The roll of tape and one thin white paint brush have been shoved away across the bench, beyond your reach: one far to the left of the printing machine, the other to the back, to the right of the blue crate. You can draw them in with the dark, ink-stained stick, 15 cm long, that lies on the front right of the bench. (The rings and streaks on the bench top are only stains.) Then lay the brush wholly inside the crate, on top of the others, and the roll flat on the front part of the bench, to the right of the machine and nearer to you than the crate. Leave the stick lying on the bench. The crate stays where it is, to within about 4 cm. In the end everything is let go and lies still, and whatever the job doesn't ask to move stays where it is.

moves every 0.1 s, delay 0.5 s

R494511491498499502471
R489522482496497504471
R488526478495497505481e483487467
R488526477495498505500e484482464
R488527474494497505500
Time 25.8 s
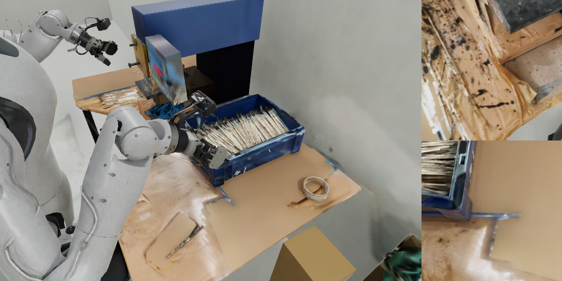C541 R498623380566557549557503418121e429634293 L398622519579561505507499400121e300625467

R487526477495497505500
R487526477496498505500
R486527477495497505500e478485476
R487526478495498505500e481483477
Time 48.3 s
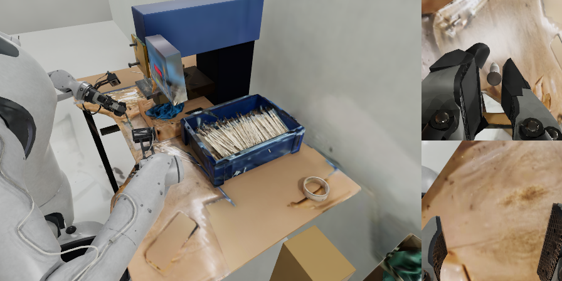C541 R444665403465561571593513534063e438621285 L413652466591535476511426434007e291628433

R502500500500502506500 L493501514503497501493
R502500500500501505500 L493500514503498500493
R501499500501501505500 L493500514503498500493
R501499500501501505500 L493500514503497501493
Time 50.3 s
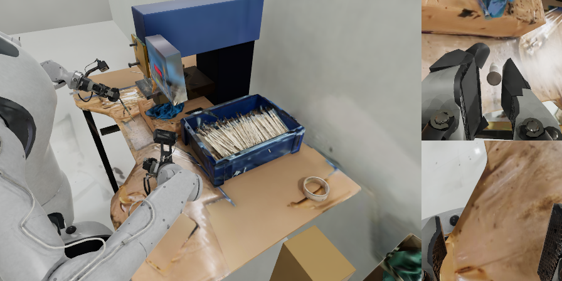C541 R447661403454542578585547525063e440619287 L401651492591541498525441423007e288626434

R500499501501501505500 L496498514503497501493
R500499501501501505500 L496498516503497500493
R501500500501501506500 L496499516503497500493
R501500500500501506500 L496499515503497501493
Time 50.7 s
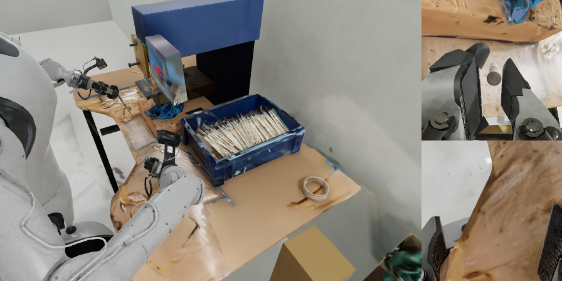C541 R448661403453537580581553524063e441620287 L398651498590543504529445422007e288626435

R501500500500501505500 L496498515503497501493
R500499501501501504500 L496498513503497501493
R500499501501501505500 L496499513503497501493
R500500501500501506500 L497499515503496501493
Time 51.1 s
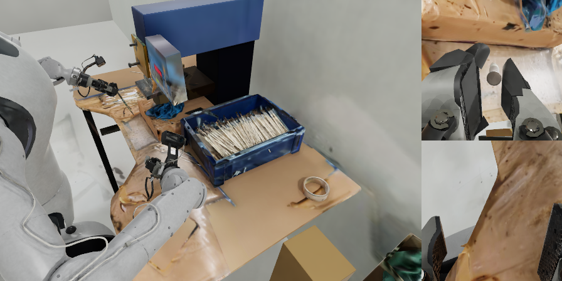C541 R449660403451532581577560523063e441620287 L396651504590544509533449421007e288626436

R500501500500501506500 L497498516503496501493e506505502
R501499500501501505500 L497498516503496501493
R500499500501501505500 L496499516503496501493
R500500501500501506500 L496499515502496501493
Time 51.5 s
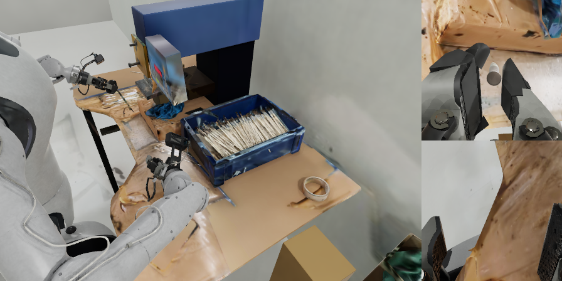C541 R450659403451528582574564522063e441620288 L394651508588545514536452420007e289626436

R499500501500501505500 L497498513502497501493
R500500501500501505500 L498498514503497501493
R501499500501501505500 L498498515503496501493
R501501500501501505500 L498498516503496501493
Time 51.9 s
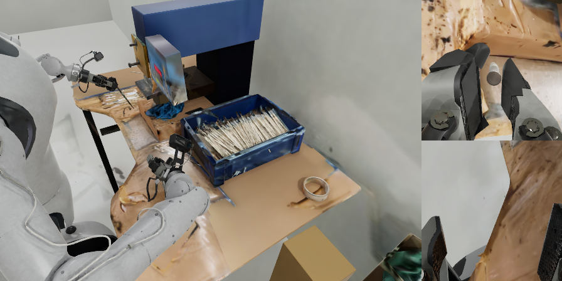C541 R450659403451524584569570521063e441621288 L393651515587545520541456420007e290627437

R500500500501501506500e495507502 L498498516503496501493
R499500500500501506500e494507502 L498499516502496501493
R500499501500502506500 L498498516502496501493
R500499501501502505500 L499498514503496501493
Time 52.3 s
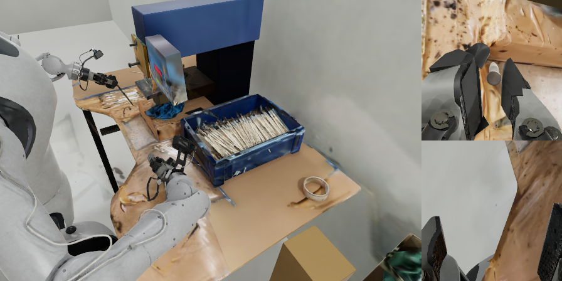C541 R451658403451519585563575520063e440622289 L391650521585546526546460421007e291628439

R500500500501501505500 L499498514503496501493
R501500500501501506500 L500499514502496501493
R501500501500501506500 L500499515502496501493
R500500501500501505500 L500498515502496501493
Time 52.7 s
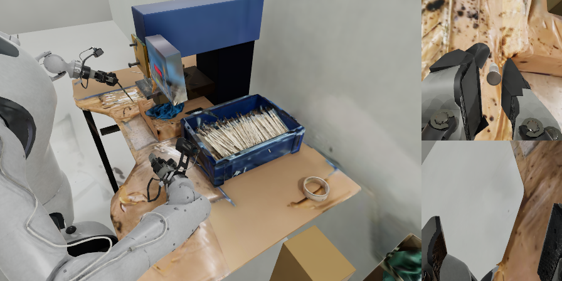C541 R451658403451515586558579519063e439623289 L390650526583547531551463422007e292628440

R500499501501501505500 L500499515503495501493
R500499500501501506500e494507502 L500499515503495501493
R499501500500501505500e493508502 L501499512502497501493
R500500501501502505500 L501498513502497501493
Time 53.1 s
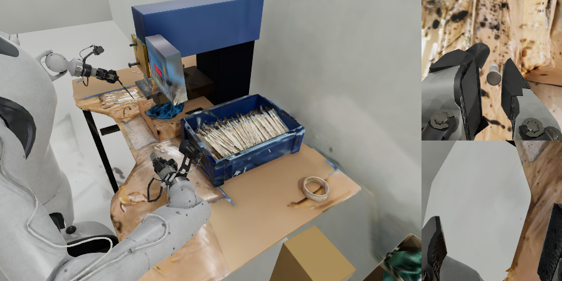C541 R452657403452510587551584518063e439624290 L389650533579547538556467424007e293629442

R500499501501502506500 L501499514502495501493
R500500500500501506500 L501499515502495501493
R500500500500501506500 L502499514502496501493
R501500500501501506500 L502498515502495501493
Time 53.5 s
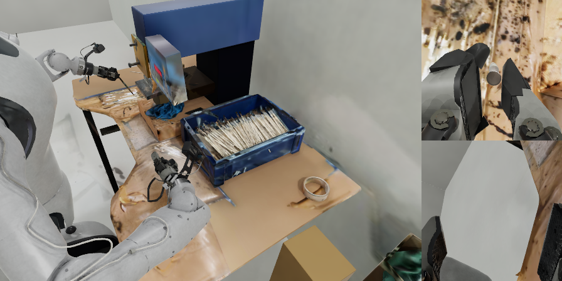C541 R453656404453506588545587518063e438625290 L388650539576547545561471427007e295630444

R500500500501501506500 L502499515502495502493
R499501500500501505500 L502499512502497501493
R499501500500501505500e493507501 L502499512502497501493
R499500500501501505500e493507502 L501499514502495501493
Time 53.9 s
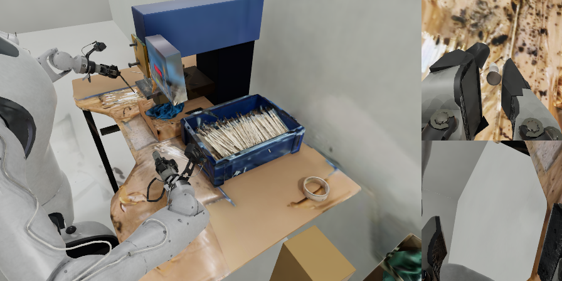C541 R454655404455502589539590518063e437626290 L388649544572548550566474430007e296631447

R501499501501502506500 L502498515502495501493
R501499501501502506500 L502498515502495501493
R500499500501502506500 L502498515502495501493
R500500500500501506500 L503499515502496501493
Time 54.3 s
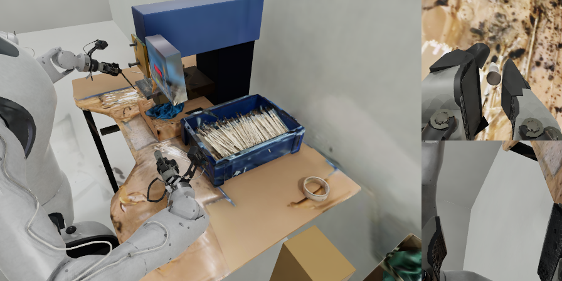C541 R454655404457498590533593518063e436627291 L388649550568548556571477433007e298631449

R500500500500501505500 L503499512502497501493
R500499501501501504500 L502499513502496501493
R500499501501501505500 L502499514502495502493
R501500500501501506500 L502498515502495502493
